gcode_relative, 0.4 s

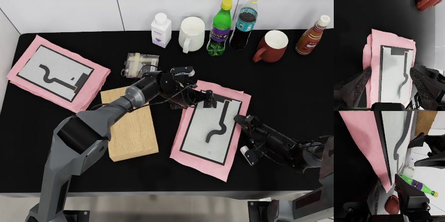R 289 -239 28, 67 50 -54, 29 49 82, 31. L 349 -114 44, 4 -60 -80, -26 -78 57, 99. Camera -11 -3 857, 39 0 -92, -4 -100 -1

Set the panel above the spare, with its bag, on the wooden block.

T1 G91 G1 X2.2 Y3.9 Z14.7 A3.0 B-1.2 C0.3 S0.0
T2 G91 G1 X7.3 Y15.2 Z20.3 A-0.1 B-0.2 C0.1 S99.5
